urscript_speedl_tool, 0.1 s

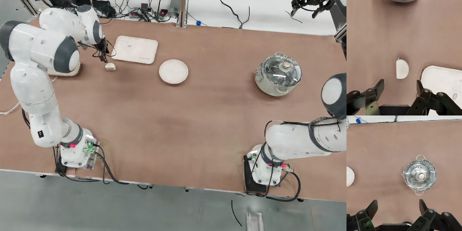R 572 591 724, 1 100 5, 100 0 -9, 85. L -405 1001 833, 1 100 0, -3 0 100, 66. Camera 1119, 2 92 39, 100 -2 0

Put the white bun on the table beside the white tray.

speedl(in_tool([0.000, 0.000, 0.000, 0.00, 0.00, 0.00]), a=5) # right
rq_move(0) # right
speedl(in_tool([0.002, -0.004, 0.002, 0.00, 0.00, 0.00]), a=5) # left
rq_move(55) # left
